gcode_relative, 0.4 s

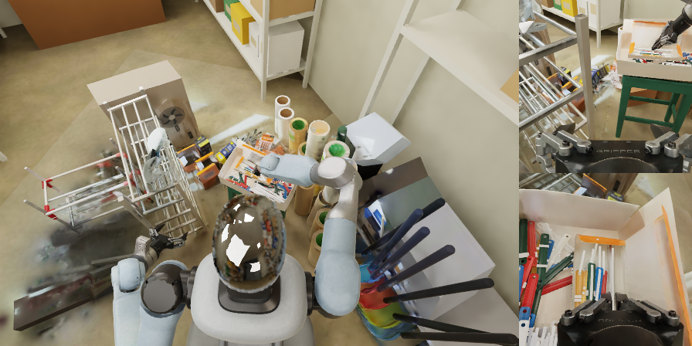R 689 23 474, 53 24 -81, 81 -44 40, 7. L 299 322 580, 79 -23 -57, -28 -96 1, 104. Camera -172 -21 1708, 56 2 -83, 5 -100 1

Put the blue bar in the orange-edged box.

T1 G91 G1 X0.1 Y0.7 Z1.4 A0.0 B-0.1 C-0.2 S21.2
